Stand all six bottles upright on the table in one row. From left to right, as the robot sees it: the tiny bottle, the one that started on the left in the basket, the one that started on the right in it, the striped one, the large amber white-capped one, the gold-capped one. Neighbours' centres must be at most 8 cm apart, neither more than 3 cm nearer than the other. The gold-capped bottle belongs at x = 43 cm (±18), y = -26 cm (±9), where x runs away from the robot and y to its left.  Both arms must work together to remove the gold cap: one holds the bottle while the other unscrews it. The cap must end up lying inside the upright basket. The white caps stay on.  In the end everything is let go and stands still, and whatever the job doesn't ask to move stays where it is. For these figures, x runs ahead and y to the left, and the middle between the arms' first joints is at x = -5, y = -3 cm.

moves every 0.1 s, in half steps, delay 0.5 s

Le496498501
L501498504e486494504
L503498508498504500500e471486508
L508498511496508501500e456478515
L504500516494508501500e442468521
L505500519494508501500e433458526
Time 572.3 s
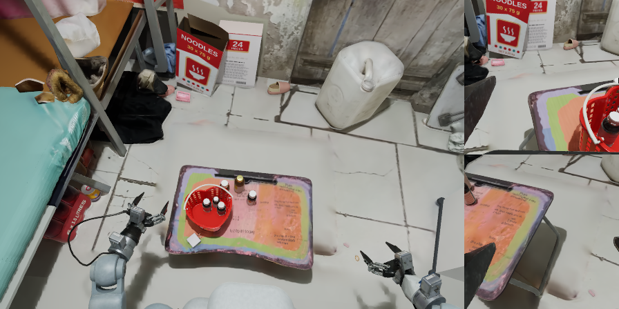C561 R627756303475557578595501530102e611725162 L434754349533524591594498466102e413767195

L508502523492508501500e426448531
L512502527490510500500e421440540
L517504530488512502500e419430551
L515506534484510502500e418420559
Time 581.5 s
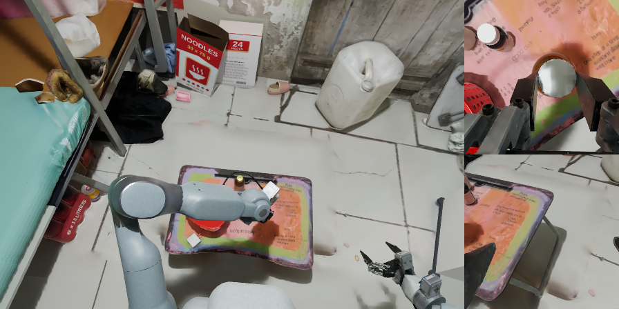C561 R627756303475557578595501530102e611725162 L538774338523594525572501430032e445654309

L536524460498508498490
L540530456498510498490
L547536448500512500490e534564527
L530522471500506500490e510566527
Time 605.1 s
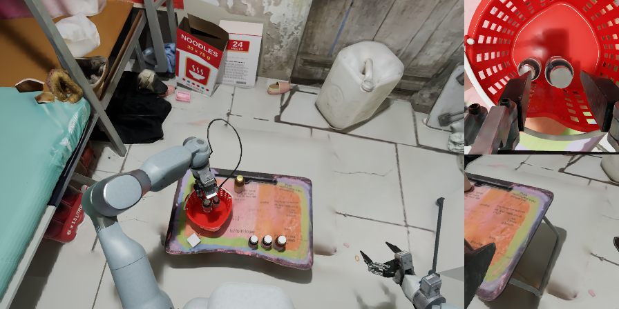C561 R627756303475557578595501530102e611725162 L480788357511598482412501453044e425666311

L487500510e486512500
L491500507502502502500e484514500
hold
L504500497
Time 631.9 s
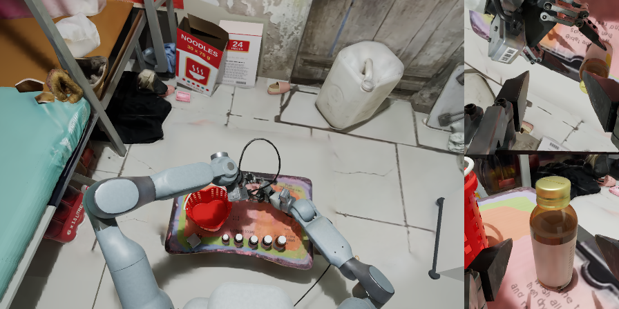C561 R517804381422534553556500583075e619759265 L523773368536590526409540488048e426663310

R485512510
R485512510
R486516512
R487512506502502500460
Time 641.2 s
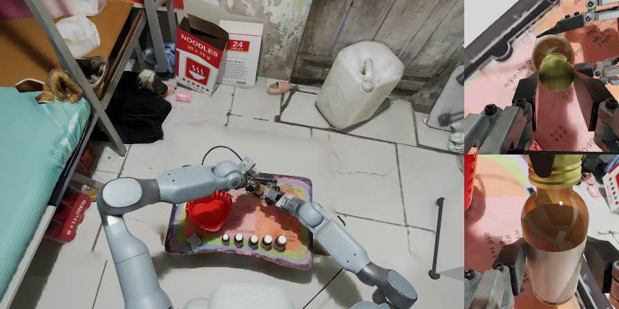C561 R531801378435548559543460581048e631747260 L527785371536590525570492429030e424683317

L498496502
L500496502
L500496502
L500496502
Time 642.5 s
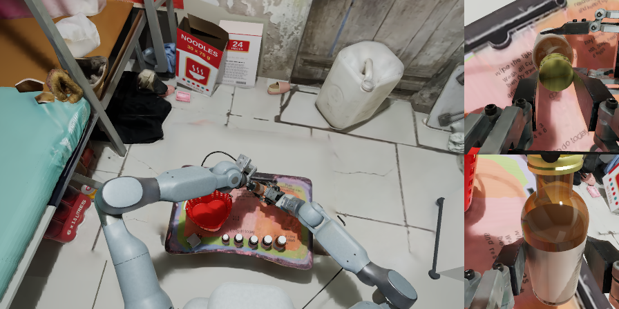C561 R531801378434547559543460581048e631747260 L526783370535590525580485441030e424677315

L428504466496512513490
L428504466496510511490e483460466
L454502477495506507490e506452475
L450502479497508509490
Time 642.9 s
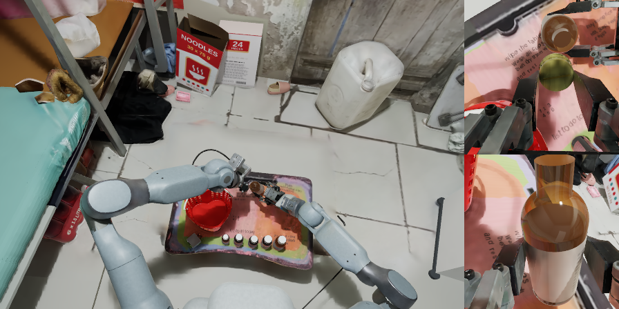C561 R531801378434548559543460581048e631747260 L517778366533592522577487437030e419670310

L437504473498510510490
L428504466496510511490e491462465
L456504474495506507490e517452475
L450512479497506509490
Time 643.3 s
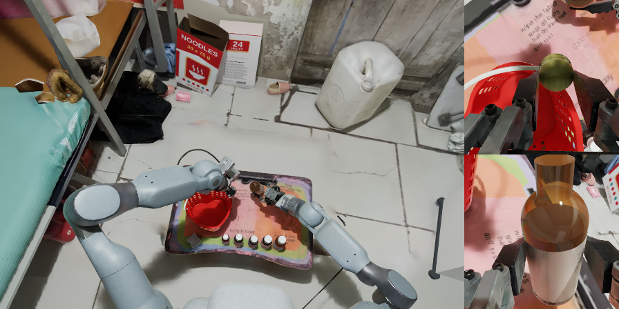C561 R531801378434548559543460581048e631747260 L504778361528594518573492432030e416663304

L440524475496510511490
L432530466494510511490e508476483
L460518478495506507490e530462487
L472536486497506509490
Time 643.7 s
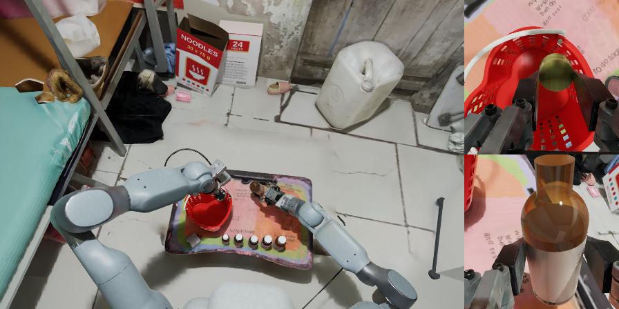C561 R531801378434548559543460581048e631747260 L493778356523596515569494428030e414657299

L478560491498510510490
L476580485494512513490e565504541
L486550490495506507490e571486526
L487550494497502507490
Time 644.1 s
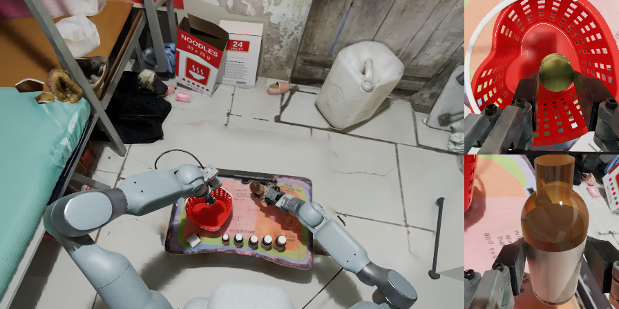C561 R531801378434548559543460581048e631747260 L483782352519598512564497423030e416652297

L492562499
L495580493e541536542
L495552495e536520527
L493552495
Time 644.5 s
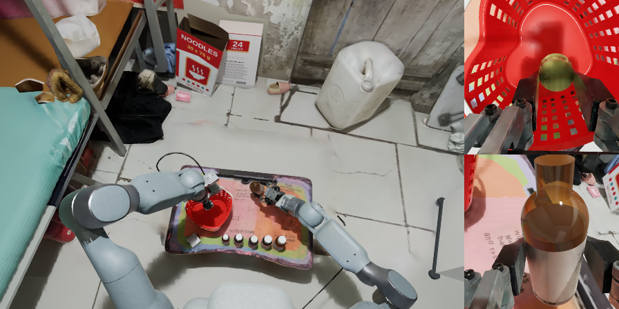C561 R531801378434548559543460581048e631747260 L480792350514599509559499419030e424652301

L496564499
L495564493
L495558495
L498560498
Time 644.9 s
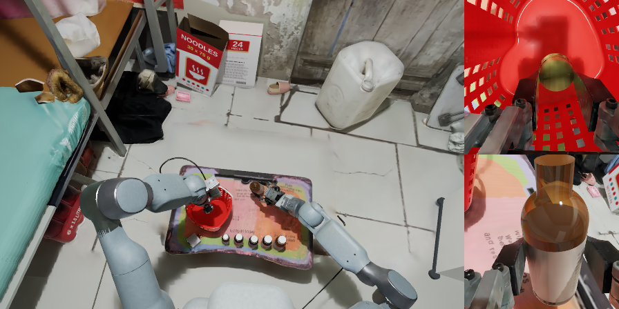C561 R531801377434548559543460581048e631747260 L479803350512599509559500419030e432655307

L497552494
L497540494
L498522498498502502514e491522509
L497510496498502502511e490514503
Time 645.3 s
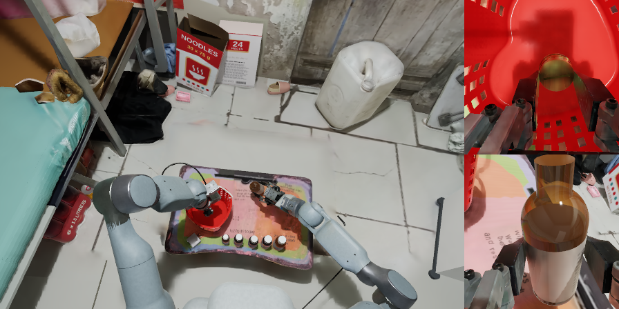C561 R531801377434548559543460581048e631747260 L479814351512599509559500419030e435662312

L502502498500500500509
hold
L501502496
L501502496
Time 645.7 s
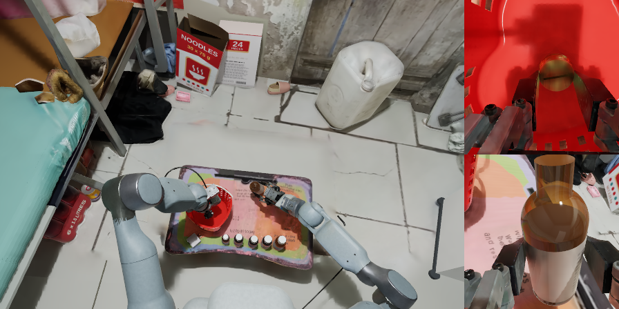C561 R531801377434548559543460581048e631747260 L478822350511599508558500419030e436668316

hold
L500474498
L500446498
L503414504
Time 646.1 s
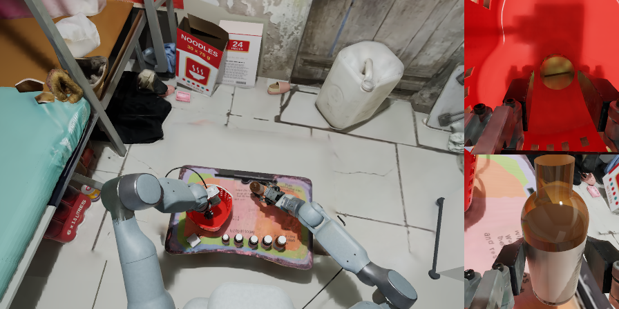C561 R531801377434548559543460581048e631747260 L478823350511599508558501419039e435669316

L502400502
L503392504
L503392504
L496392503501500496500e507422436
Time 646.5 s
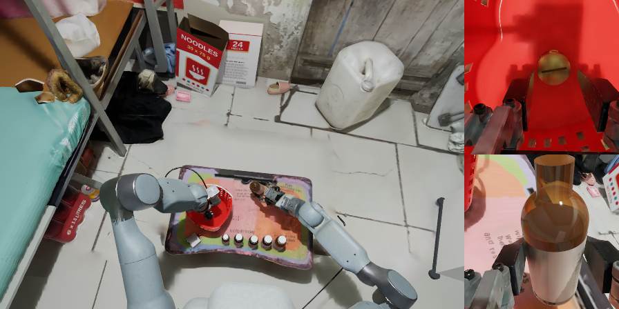C561 R531801377434548559543460581048e631747260 L478820350511599508558500419039e435667315

L488394504501500494500e508422430
L459412508500500488500
L445430508501500480500
L439448509499496480500e448482447
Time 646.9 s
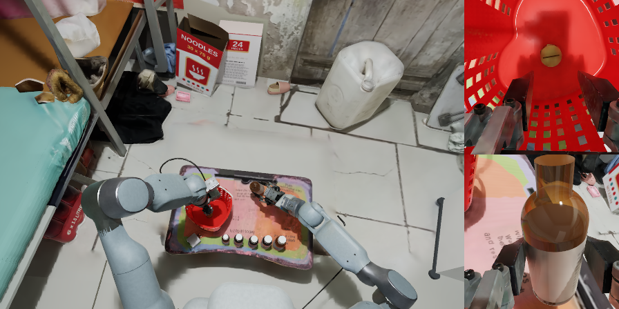C561 R531801377434548559543460581048e631747260 L478801350511599507558500419039e432653305

L449456508500496484500e469482458
L465476509501498492500
L485492506
hold
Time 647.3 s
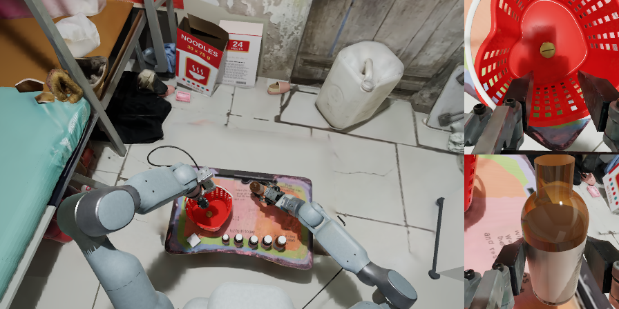C561 R531801377434548559543460581048e631747260 L474782350519598507557495418039e428642293

hold
hold
R500502498e499502496
R502504488497500505490e500510488
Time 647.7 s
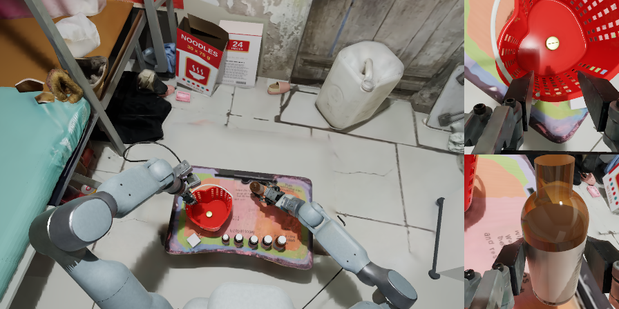C561 R531801377434548559543460581048e631747260 L466775351528596506557488419039e420640286

R506508475492498511490e500518472
R513510464488498516490e500524458
R526514456487498518490e500528445
R538514446485498520490e500530431
R551514438485500522490e498530419
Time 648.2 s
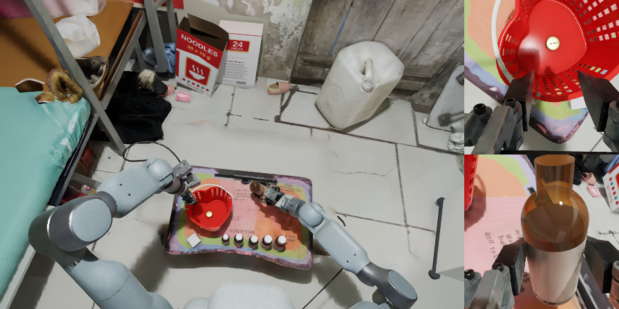C561 R531801377434548558543460581048e631748259 L466775351528596506557488419039e420640286

R562514430485500522490e499524411
R575514420487498520490e498516407
R587512416489500518490e498508403
R592510411490500516490e498500403
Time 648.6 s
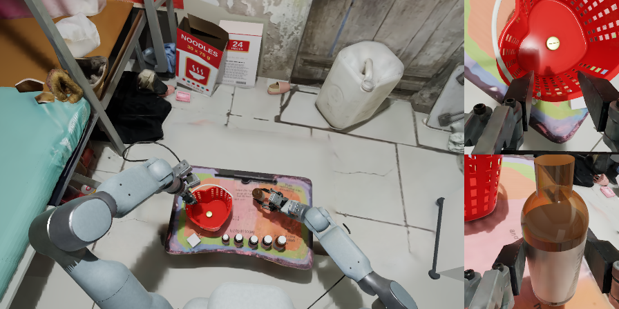C561 R533803368427545552545473585048e630753250 L466775351528596506557488419039e420640286

R593508407492500513490e498492407
R595506405493500509490e499484411
R593504405493498505490e500480419
R584500411494498503490e500476429
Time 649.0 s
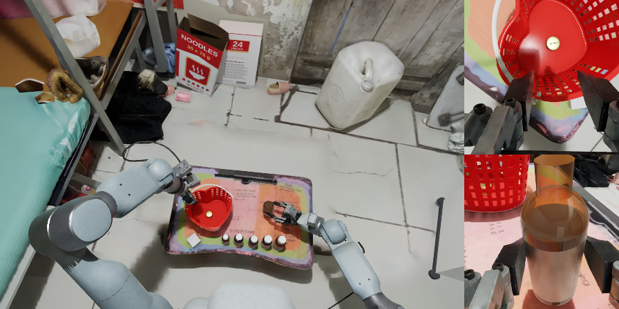C561 R545805352420538546545489588048e630757233 L466775351528596506557488419039e420640286

R573496422496498501490e499476439
R559498435e499478452
R545496451498498498490e501480465
R528498470e501488480
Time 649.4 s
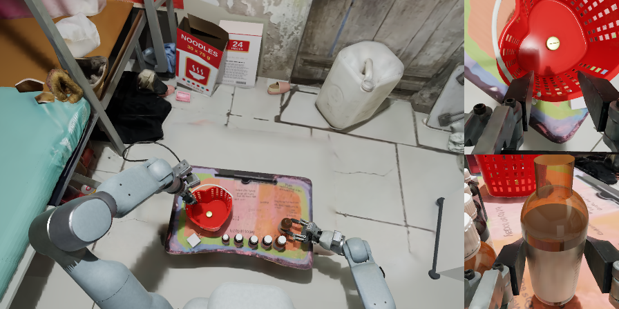C561 R563806333415533542544497590048e630755215 L466775351528596506557488419039e420640286

R513498490e501494492
R504500497
hold
hold
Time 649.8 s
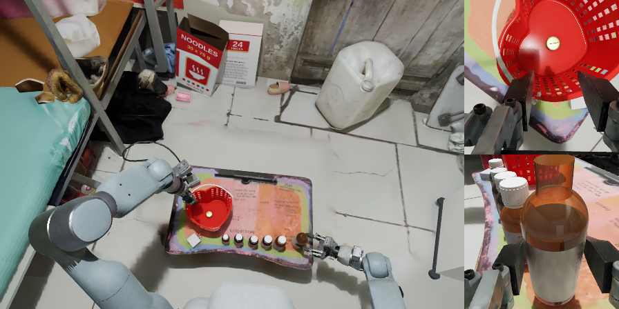C561 R576805318414533539542500591048e630751204 L466775351528596506557488419039e420640286

hold
R490502500
R478506501
R468508501
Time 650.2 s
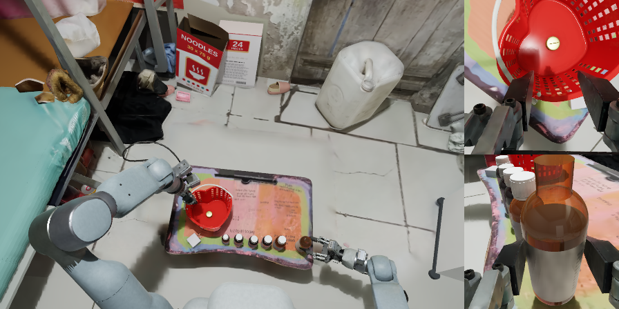C561 R578805316414534539541500591048e630750202 L466775351528596506557488419039e420640286

R474504502
R476506502e502496502
R474510504e503500504
R470514500
R480508501
R490510500
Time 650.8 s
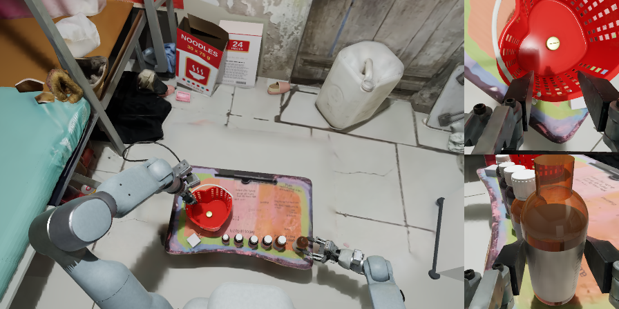C561 R575806316414534539541500591048e629751202 L466775351528596506557488419039e420640286

R496514503
R498512502500500500528
R498504500500500500528
R500500500500500500522
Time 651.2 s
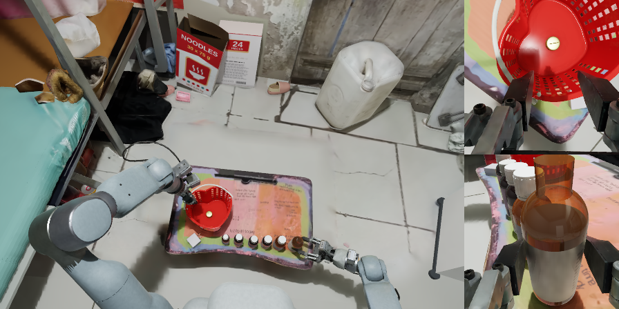C561 R570809316414534539541500591048e629751203 L466775351528596506557488419039e420640286

R500502498500500500506
hold
hold
hold
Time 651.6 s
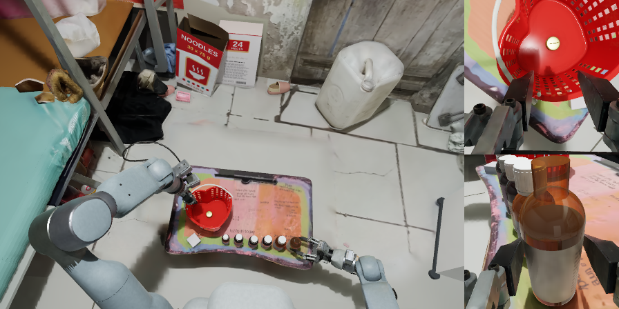C561 R569810316414534539541500591061e629752203 L466775351528596506557488419039e420640286

R509498495
R519492491
R527488490
R521492491
R519494491
R521492491
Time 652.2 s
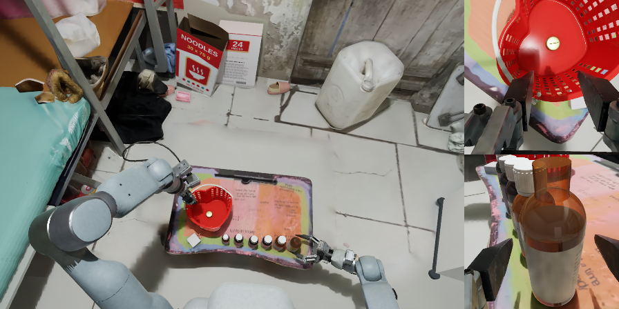C561 R570810316414534539541500591075e629752203 L466775351528596506557488419039e420640286

R523492492
R519494493
R517494491e514476498
R515494492e516472498
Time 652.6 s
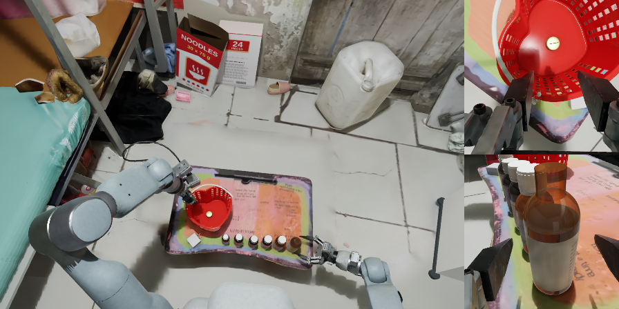C561 R573808314414534539541500591075e630750202 L466775351528596506557488419039e420640286

R515496494
R513496494
R510498497
R508498497
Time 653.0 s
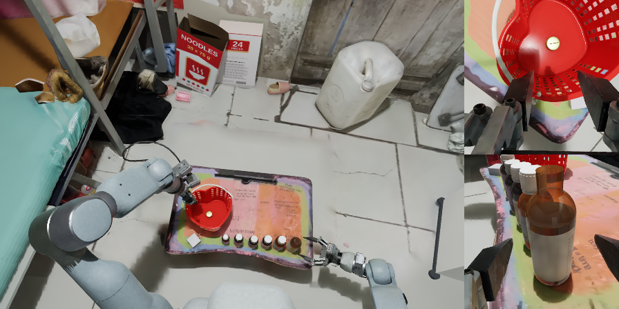C561 R577806313414534539541500591075e631748201 L466775351528596506557488419039e420640286

R510496497
R512496496e512478502
R510498497e512476502
R509500495
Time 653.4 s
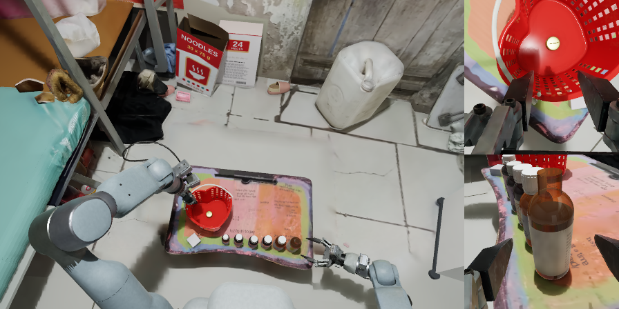C561 R579805312414534539541500591075e633744200 L466775351528596506557488419039e420640286

R509500495
R510496497
R510496497
R510496497
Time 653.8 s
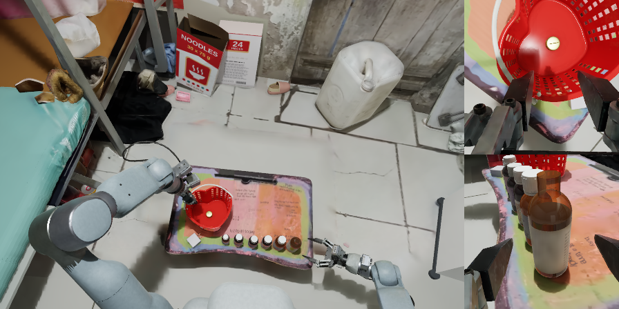C561 R581804311414534539541500591075e634742200 L466775351528596506557488419039e420640286

R510496497e510480502
R510496497e512476502
R508500497
R504502497
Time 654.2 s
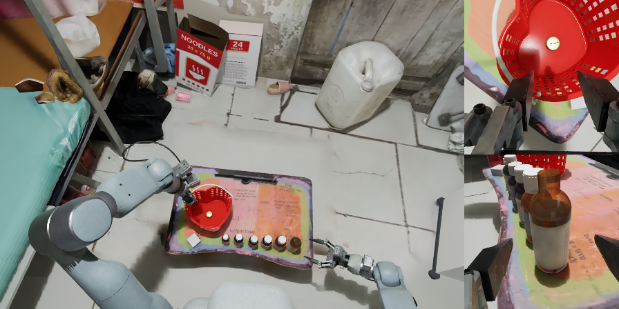C561 R582804310414534539541500591075e635740200 L466775351528596506557488419039e420640286

hold
hold
hold
hold
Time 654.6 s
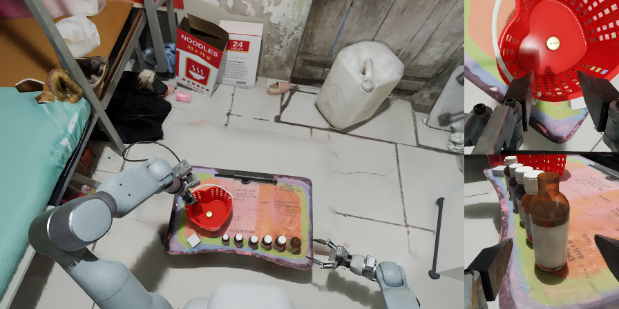C561 R584803310414534539541500591075e636737201 L466775351528596506557488419039e420640286

hold
hold
hold
hold
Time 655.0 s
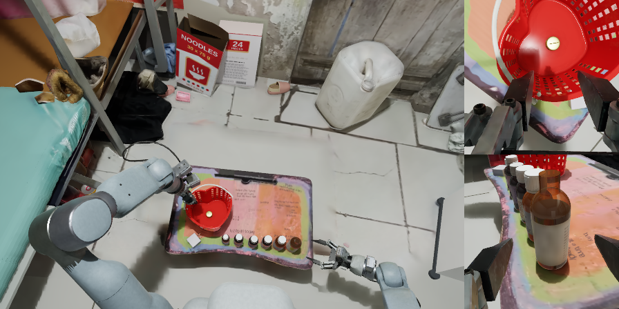C561 R584803309414534539541500591075e636737201 L466775351528596506557488419039e420640286

hold
hold
hold
hold
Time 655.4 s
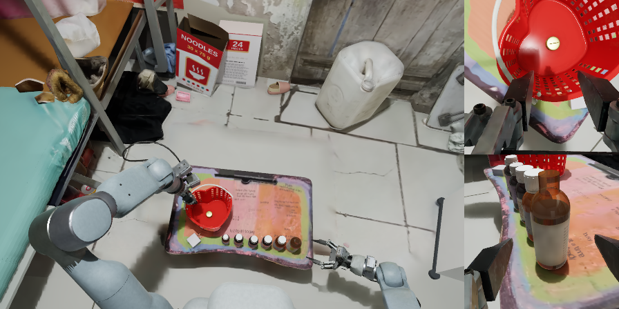C561 R584803309414534539541500591075e636737201 L466775351528596506557488419039e420640286

hold
hold
hold
hold
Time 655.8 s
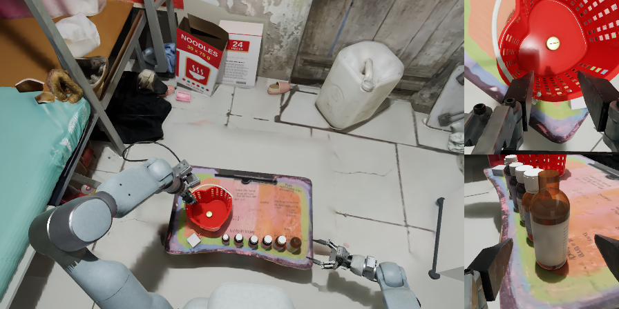C561 R584803309414534539541500591075e636737201 L466775351528596506557488419039e420640286

done
